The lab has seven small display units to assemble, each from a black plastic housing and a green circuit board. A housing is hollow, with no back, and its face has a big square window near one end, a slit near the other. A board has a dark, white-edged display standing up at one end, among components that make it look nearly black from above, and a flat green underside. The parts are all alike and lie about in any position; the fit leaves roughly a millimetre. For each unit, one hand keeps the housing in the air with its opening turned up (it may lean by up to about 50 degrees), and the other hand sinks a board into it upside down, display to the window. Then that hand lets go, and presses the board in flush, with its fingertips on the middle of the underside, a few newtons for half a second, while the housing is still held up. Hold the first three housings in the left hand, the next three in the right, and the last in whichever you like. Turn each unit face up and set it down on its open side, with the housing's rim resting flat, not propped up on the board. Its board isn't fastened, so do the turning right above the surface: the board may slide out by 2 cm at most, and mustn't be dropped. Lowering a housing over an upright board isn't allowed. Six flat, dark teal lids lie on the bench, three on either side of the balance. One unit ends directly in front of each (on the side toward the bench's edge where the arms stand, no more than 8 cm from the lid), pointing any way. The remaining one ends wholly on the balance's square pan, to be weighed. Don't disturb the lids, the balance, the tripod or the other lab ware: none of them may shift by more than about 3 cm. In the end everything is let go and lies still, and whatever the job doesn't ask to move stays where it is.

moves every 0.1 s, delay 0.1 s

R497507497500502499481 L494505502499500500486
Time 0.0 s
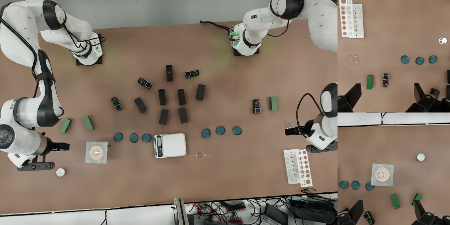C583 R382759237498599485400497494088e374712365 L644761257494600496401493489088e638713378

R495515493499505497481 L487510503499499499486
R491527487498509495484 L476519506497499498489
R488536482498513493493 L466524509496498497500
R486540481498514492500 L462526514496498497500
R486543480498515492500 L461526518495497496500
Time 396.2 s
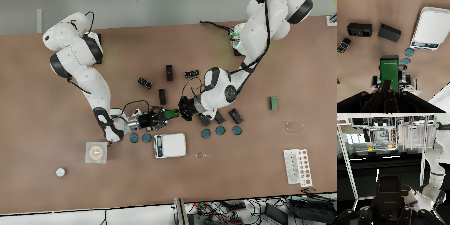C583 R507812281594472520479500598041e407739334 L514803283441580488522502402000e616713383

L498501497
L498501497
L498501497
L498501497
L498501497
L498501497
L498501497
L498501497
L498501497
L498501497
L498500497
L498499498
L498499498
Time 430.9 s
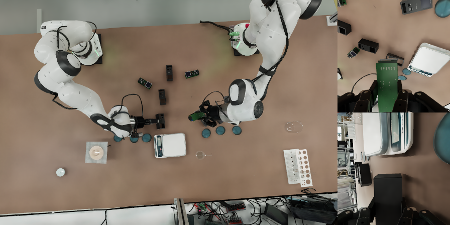C583 R491872276587549507452587495044e384746319 L541806280441581500532524408035e621712384

R505501497 L459475501491504500490
R503501498 L465479502493504499490
R502501498 L464480502493504499490
R501501499 L463479501493503498490
L459477499492503498490
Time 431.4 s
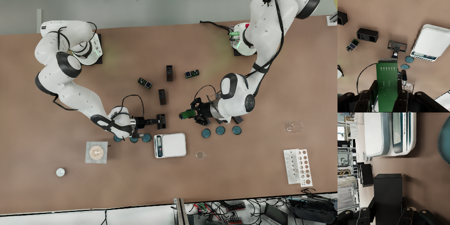C583 R493872275588547507454588496044e384748318 L529799281439579495527515405035e620712385

L466482499494503497490
L467484499494502497490
L470488497495501496490
L471490495495501496490
L472492495495501496490
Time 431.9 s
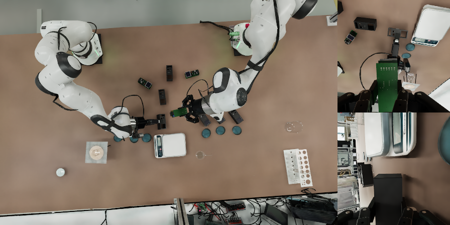C583 R493872275588546507454589496044e384748318 L517791282437577491523508403035e619712386

L475494495496501496490
L479497495497500496490
L482498495498500496490
L484498495498499496490
L485498495498499496490
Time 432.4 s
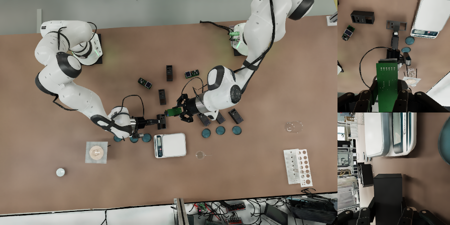C583 R493872275588546507454589496044e384748318 L511787282437577489521504402035e616713386

L485499496498500496490
L484499497498500496490
L486500496498500496490
L488501496498499496490
L491502496499499496490
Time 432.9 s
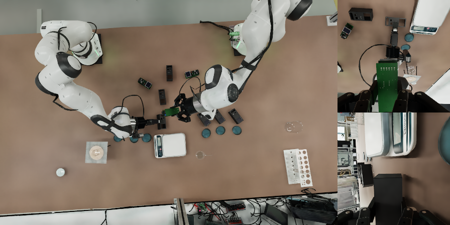C583 R493872275588546507454589496044e384748318 L508786281437577488520502402035e615713386

L492503497499499496490
L493503497500499496490
L493504497500499496490
L493503497500499497490
L495503498
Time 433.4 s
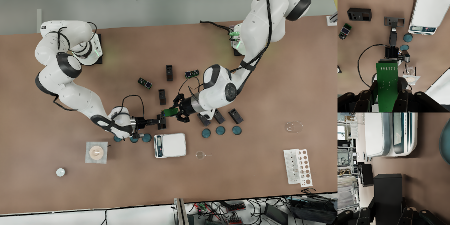C583 R493872275588546507454589495044e384748318 L507786281439578487521500402035e614713386

L498502499
hold
hold
L502499501
L502499502
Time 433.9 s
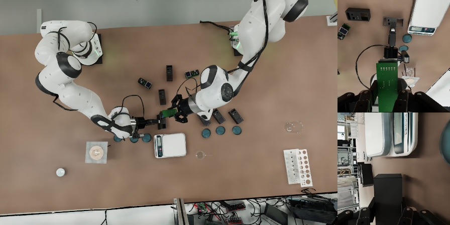C583 R493872275588547508454589495044e384748318 L505787280440579486522500402035e612714385

L502499502
L502499502
L502499502
L502499502
L502499502
L502499502
L502499501
L502499501
L502499501
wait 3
